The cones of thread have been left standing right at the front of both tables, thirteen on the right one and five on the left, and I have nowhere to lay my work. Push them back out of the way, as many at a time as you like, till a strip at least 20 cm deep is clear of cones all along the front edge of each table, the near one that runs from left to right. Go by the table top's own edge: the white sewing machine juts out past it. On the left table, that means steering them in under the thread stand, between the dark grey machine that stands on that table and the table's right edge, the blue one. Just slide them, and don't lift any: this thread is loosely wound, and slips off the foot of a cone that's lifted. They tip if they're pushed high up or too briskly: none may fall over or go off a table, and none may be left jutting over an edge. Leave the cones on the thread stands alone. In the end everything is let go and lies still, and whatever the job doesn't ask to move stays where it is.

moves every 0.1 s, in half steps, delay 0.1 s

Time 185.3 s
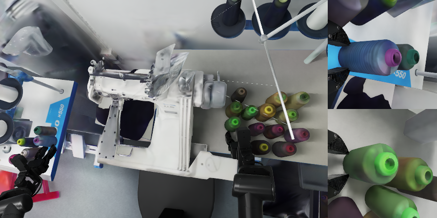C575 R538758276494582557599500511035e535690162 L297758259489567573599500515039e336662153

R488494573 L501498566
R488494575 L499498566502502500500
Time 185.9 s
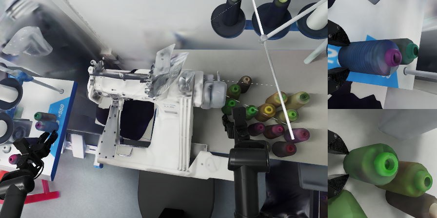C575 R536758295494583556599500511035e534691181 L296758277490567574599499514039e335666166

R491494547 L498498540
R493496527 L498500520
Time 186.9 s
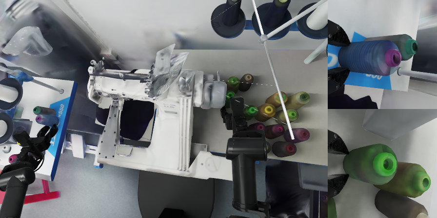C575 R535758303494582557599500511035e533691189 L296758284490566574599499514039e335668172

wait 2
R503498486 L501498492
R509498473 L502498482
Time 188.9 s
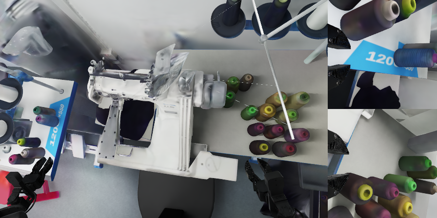C575 R555736240483574565597500526035e537665123 L296756238497566575600500504029e338656142

R608554463500490500500 L446500474500506500500
R613558480502488500500 L443500484500508502500
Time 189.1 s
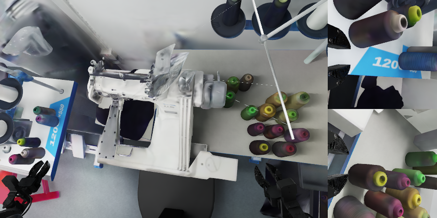C575 R568742234479574564595500531035e542663124 L290756233500567575600500500029e337657145

R610560502504486500500 L447504492498506502500
R607560515504486500500 L450504501498504500500
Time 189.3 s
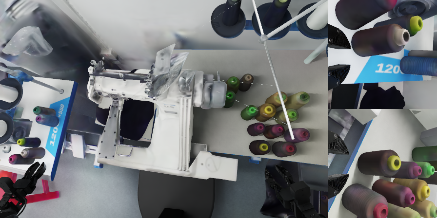C575 R576746234476573564594500535035e546664129 L286757232501567574600500498029e337658147

R592552528504488500500 L465502506
R579544534504488502500 L475502507500502502500
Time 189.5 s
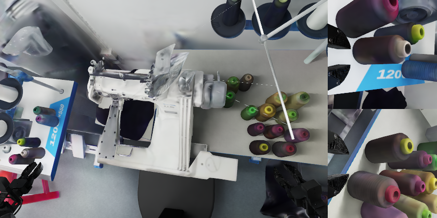C575 R588753236471571564591500541035e553668140 L280757232502568573600500497029e335660152

R553528530504490502500 L489500505
R538516524 L496498504
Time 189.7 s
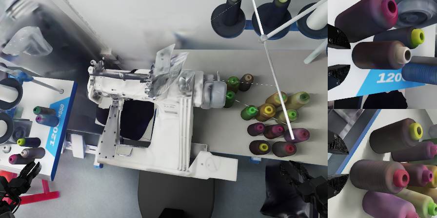C575 R594756239468570564589500545035e557670149 L279758233503568573600501496029e335661154

R517508512
R506502505
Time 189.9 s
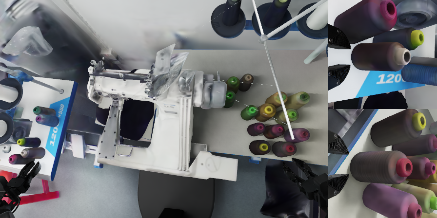C575 R595757241468570564589500545035e558671152 L279757233503568573600501496029e335661154

hold
hold
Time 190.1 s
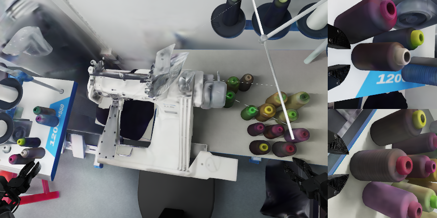C575 R596757241468570564589500545035e558671153 L279757233503568573600501496029e335661154

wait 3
R495500510500504500500 L501500508502502500500
R490500519502510500500 L501500514504506498500
R481500526502512502500 L498502520504508498500
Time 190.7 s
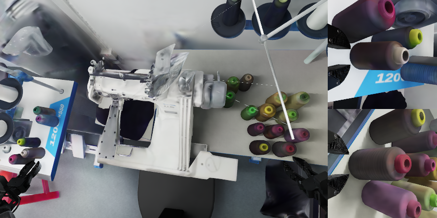C575 R595757243470570565590499543035e558671152 L279757234504567574600500494029e335662155

R479500528502512502500 L493502525504508500500
R474498537502508500500 L495500528504508500500
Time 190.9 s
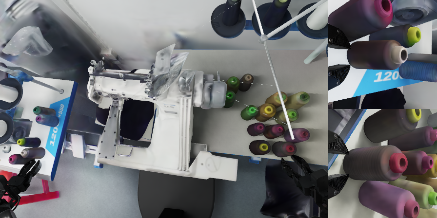C575 R594757245472569566592500539035e556672151 L279758236507566575600500491029e335664159

R470500539 L495500528504506500500
R464500551502502502500 L497500532
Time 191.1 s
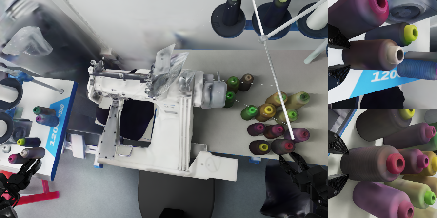C575 R592757249474569567593500536035e555673151 L279758238509565575599500488028e335666163

R462498558502504502500 L498500536
R461498564 L502498540
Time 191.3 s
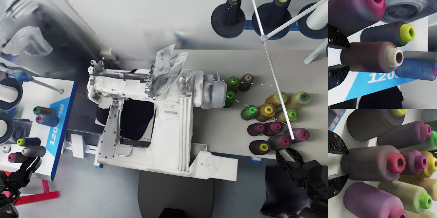C575 R588757255475569568594500535035e555675153 L279758242510564576599500487028e335667166

R461498566500502500500 L504500543
R465498569500504500500 L505498547
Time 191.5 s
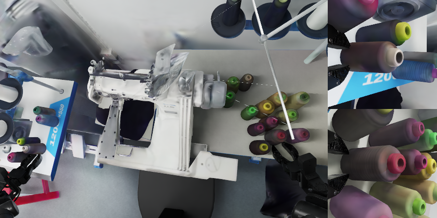C575 R585758260476569568594500534035e554676154 L279758245510565576599500487028e335667167

R464496571 L505498549
R466498571500502500500 L505498551
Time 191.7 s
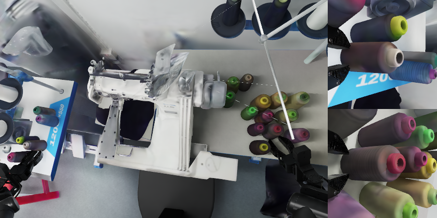C575 R582758267477570568594500533035e554677158 L280758250510565576599500487028e334667170

R468496571 L507500551
R468496573 L505498551
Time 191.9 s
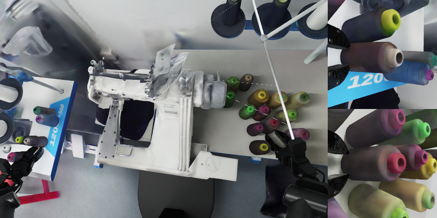C575 R580758273478570568595500532035e554679162 L280758255510565576599500487028e334668172

R470496571500498500500 L505498549
R472498571 L505498551
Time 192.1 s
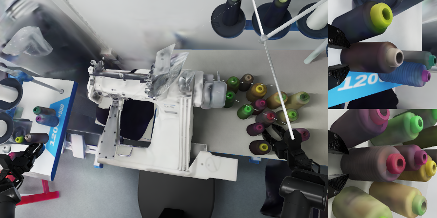C575 R576758282477570567595500532035e553680168 L281758261510565576599500487028e334668176

R474496572 L505500551
R472496571500500500500 L505498549
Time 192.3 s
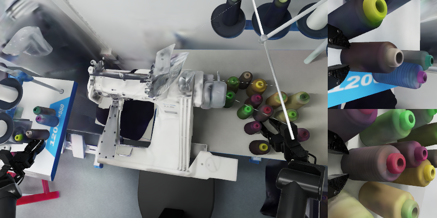C575 R574758289477571567595500533035e553681174 L282758266510565576599500487028e335669179

R470498571 L505498549
R474498560 L502500536
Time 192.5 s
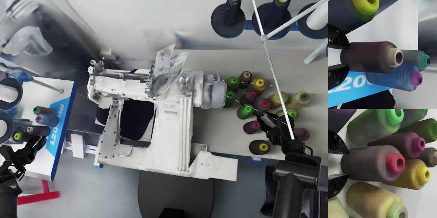C575 R572757294478571567595499533035e552681178 L283758270510565576599500487028e335669181

R479498546498500502500 L501500526
R489500525 L501502512
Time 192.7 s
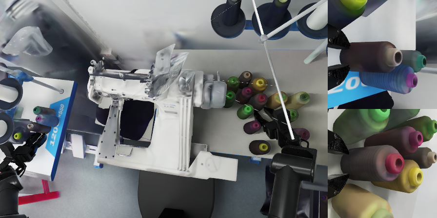C575 R570757299477571566595500533035e552682183 L283757273510564576599500487028e335669184

R493498511 L502502504
R496502502
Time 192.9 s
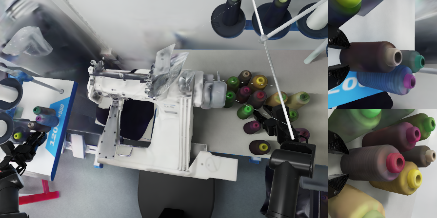C575 R570757301477572566595500533035e552682185 L283757274510564576599500487028e335669185

R494502499
R494502499
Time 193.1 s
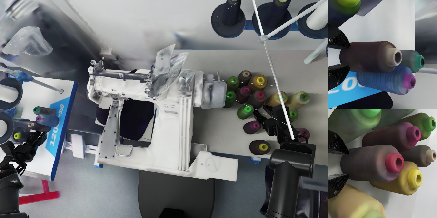C575 R570757301477572566595500533035e551682185 L283757275510564576599500487028e335669185

R494502501
hold
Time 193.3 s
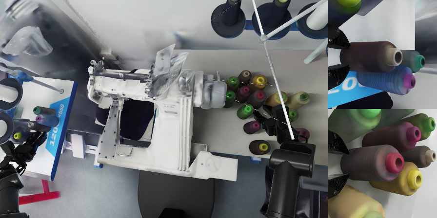C575 R569757301477572566595500533035e551682185 L283757274510564576599500487028e335670185

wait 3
R505490488 L499498492
R510480477 L500498484
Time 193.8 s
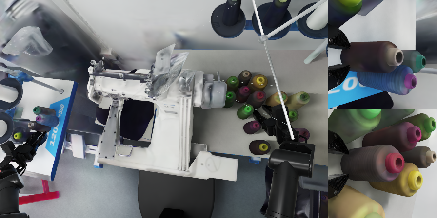C575 R569757301477571566595500533035e551682185 L283758274510565576599500487028e335670185

R523456456 L499496468
R529438439500498498500 L501494456500498500500
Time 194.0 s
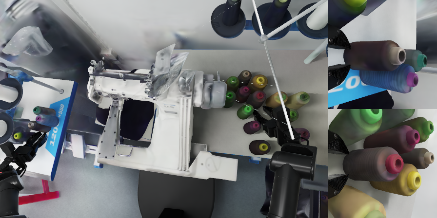C575 R570753297476571566595501533035e553681180 L283757271510564576599500487028e335669181

R534420425496494496500 L500496440498492500500
R533412415494490495500 L501498430498488500500
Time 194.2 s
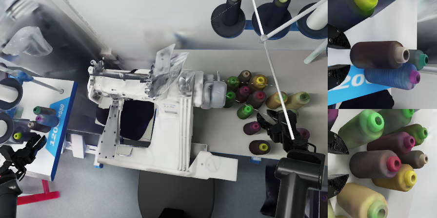C575 R572746290475572565594501534035e556678172 L283757266507564576600500491028e334667174

R537416415496488496500 L500498420498488500500
R540432412494486495500 L497500413498488500500
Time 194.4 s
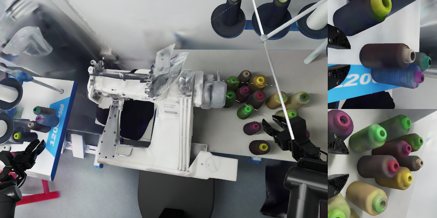C575 R574738284473573563593501538035e559675167 L283756260504564576600500494028e334666167

R539458418494486495500 L489498412498488500500
R538476428498488496500 L485498414498488500500
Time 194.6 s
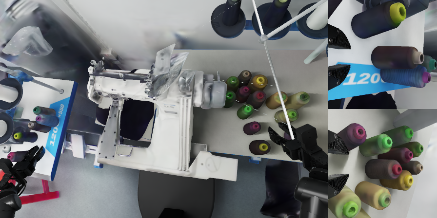C575 R578731273470574560590500544035e562669159 L282756249500565576600500500028e335663158

R531504431498488498500 L478498423498490500500
R531520433498488498500 L473498431500492500500
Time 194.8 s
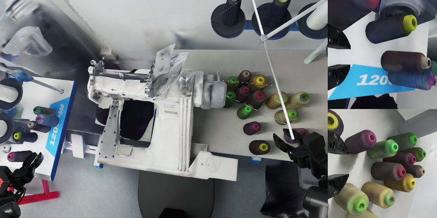C575 R581731267468574558587500549035e563667155 L280756241498566575600500503028e336662153

R523546434498488498500 L466498444
R517562435498488500500 L461502450498496500500
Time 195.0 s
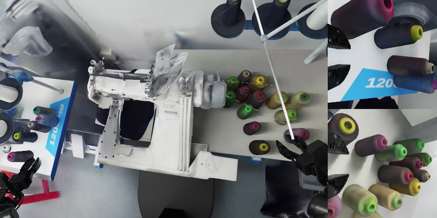C575 R583734261466575557585499553035e562666152 L277756235497566575600500505028e336662152

R497580437498490502500 L453502465
R482588442500492502500 L450500475500496500500
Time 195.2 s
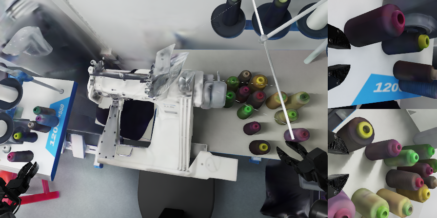C575 R584740256463575556583499556035e561667151 L274757231496566575600499506028e336662153

R463584446500494502500 L449502485
R454574455500496502500 L451504491502496500500
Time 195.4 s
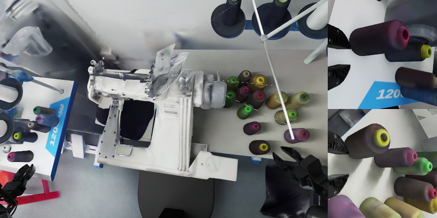C575 R580751249461574555581499558035e558669150 L268757228495567574600499507028e336665158

R459548468 L462502500
R468530477500498500500 L474500503
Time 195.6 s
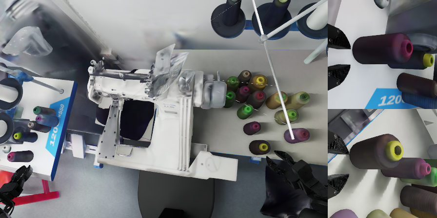C575 R575756246460574554581500559035e556671148 L264758227494566575600499508028e335667165

R485510490 L485498504
R494504495e492508499 L491496505
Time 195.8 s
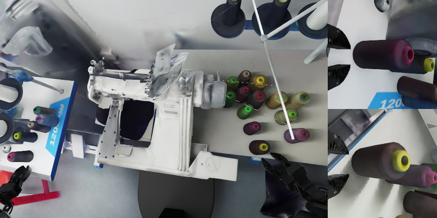C575 R573758244460574554580500560035e555672147 L263758227494566575600499509028e335668168

Re494506501 L498498504e501498492
R502496504 Le501498488
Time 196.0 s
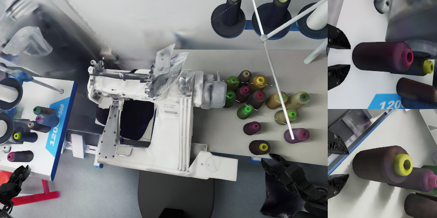C575 R573758244460574554580500560035e554672147 L262758227494566575600499508028e335668169

R504496502 L498496504e501498486
R504498502 Le499496486
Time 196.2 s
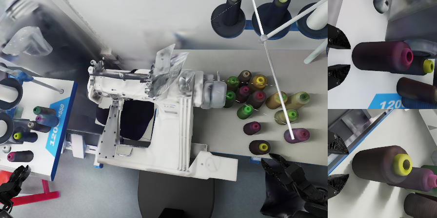C575 R573758244460574554580500560035e554672147 L262758228494566575600499508028e335668170

Le499496486
Le499496486
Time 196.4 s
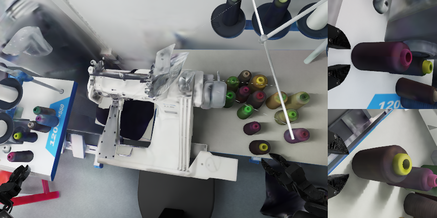C575 R573758244460574554580500560035e554672147 L262758228494566575600499509028e335668170

Le499496486
Le499496486
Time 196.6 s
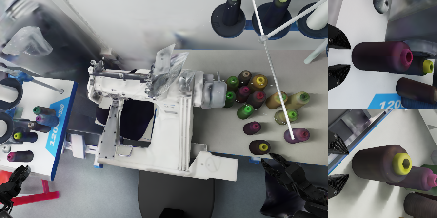C575 R573758244460574554580500560035e554672147 L262758228494566575600499508028e335668170

Le499496486
Le499496486
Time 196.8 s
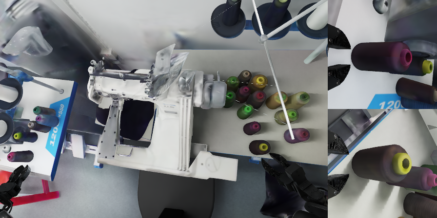C575 R573758244460574554580500560035e554672147 L262758228494566575600499508028e335668170

R491498509502502502500 L499500510e499496490
R484498520504504502500 L498500518498500502500e497496494
R475498530504508504500 L495498528496500502500e494492495
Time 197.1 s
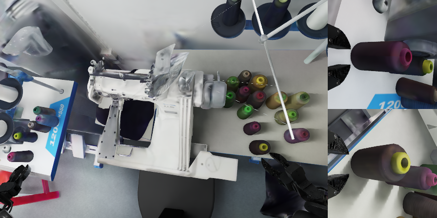C575 R573758246460573555581499559035e554673147 L262758229494566575600500509028e335668170

R471500531504508504500 L499500528494504499500
R466498539502508502500 L501500532
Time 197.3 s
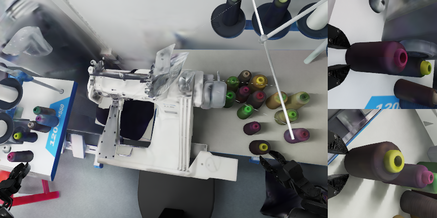C575 R571757249461572557582500557035e552674147 L262758232494567574600500508028e334667170

R461500542500510502500 L502498536498498502500
R457498550500514500500 L508500539500496502500e500496478
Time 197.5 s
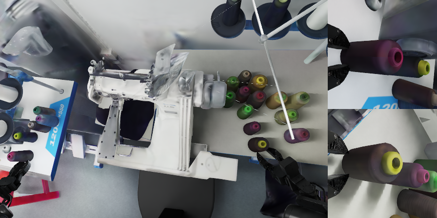C575 R567757254463572559585500553035e551676148 L261758236493568573600501509028e334667170

R454500551500518500500 L514500540502496500500
R452498557500518500500 L515502544502492498500
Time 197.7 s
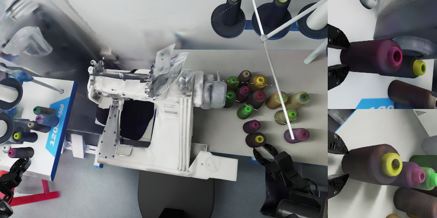C575 R564758259468573561588499547035e548678149 L262758240491568573599501511028e334667168

R456498558498518500500 L515500550502492498500
R457496562500520502500 L516498554504492500500
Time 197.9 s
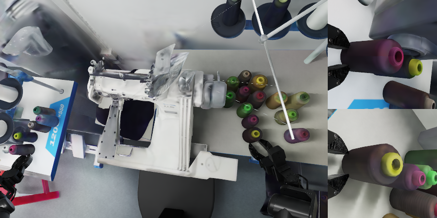C575 R560758264473574562592500540035e545681150 L264758245489568573599501514028e335667168

R459494562500522502500 L516498554504492500500
R461496564498522500500 L518498554506494501500
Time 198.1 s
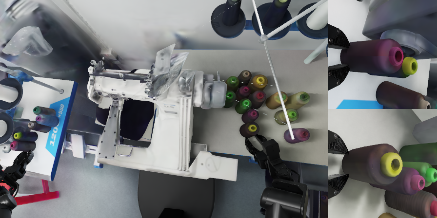C575 R557758270479574563595500532035e542684154 L265758250486567573598501518028e335667168

R463494566498522500500 L516498556506494501500
R467494569498522502500 L518502556506498499500
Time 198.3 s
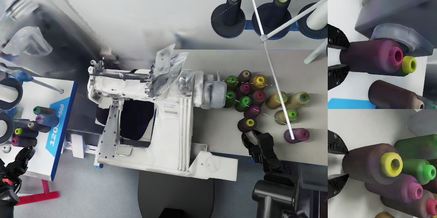C575 R554758276485576564597500524035e539687158 L266758256484565574598501520028e336669169

R471494569498522502500 L518500558
R476492572500520500500 L516500558506500501500
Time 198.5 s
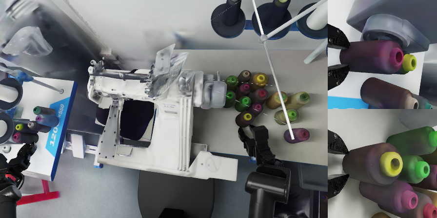C575 R552758282490577563599500515035e535690164 L268758261484564576598500520028e336670172

R476494572500518500500 L514498558
R482496573498518502500 L514500556506500501500
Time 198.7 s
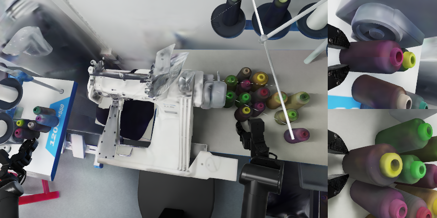C575 R551758287494577564599499510035e533692169 L269757266484563576598500520028e337671174

R484496575498516502500 L512500556
R487494563498512500500e493500564 L511502543504500500500
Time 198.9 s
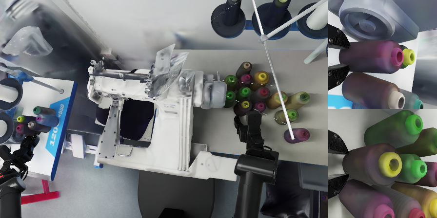C575 R550758294498578563600500503035e530693176 L270757271484561577598500520028e337672178

R489496549498508502500e503496549 L509498533
R495498526 L504500515
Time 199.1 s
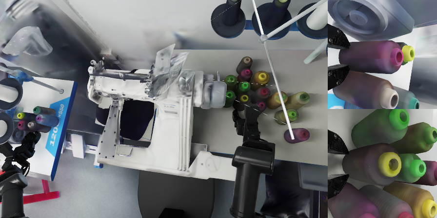C575 R549758301501578562600500499035e529693183 L271757276484560578598500520028e338673181

R497496510 L504502504
R498500502
